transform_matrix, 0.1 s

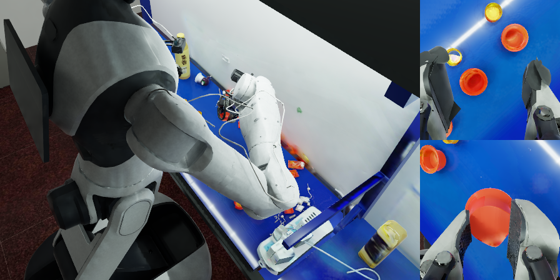R 349 25 124, 5 58 -81, 64 -64 -42, 29. L 275 243 160, 43 -48 -77, -65 -75 11, 53. Camera -170 -635 941, 37 54 -75, 82 -57 0
right matrix: 0.767 0.639 0.055 0.349 0.495 -0.644 0.583 0.025 0.408 -0.420 -0.811 0.124; gripper: 0.029
left matrix: 0.629 -0.651 0.425 0.275 -0.451 -0.751 -0.482 0.243 0.633 0.111 -0.766 0.160; gripper: 0.053

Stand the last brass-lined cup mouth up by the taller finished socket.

right matrix: 0.800 0.599 0.030 0.349 0.443 -0.624 0.643 0.016 0.403 -0.502 -0.765 0.134; gripper: 0.014
left matrix: 0.578 -0.682 0.447 0.282 -0.433 -0.721 -0.541 0.213 0.692 0.119 -0.712 0.173
